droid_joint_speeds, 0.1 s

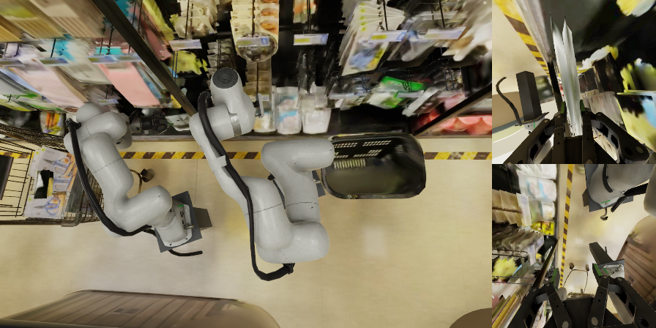R joints -17 -77 36 -156 42 83 95, 199 -117 683, 2 11 -99, -99 10 0, 76. L joints 9 66 3 -95 -68 107 -6, 520 215 221, -8 -90 -44, 97 -16 16, 31. Camera -191 -152 1687, 22 3 -98, -32 -94 -10

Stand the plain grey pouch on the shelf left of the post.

[0.00, 0.00, 0.00, 0.00, 0.00, 0.00, 0.00, 0.14, -0.07, 0.17, 0.00, 0.27, 0.04, -0.01, -0.36, 1.00]
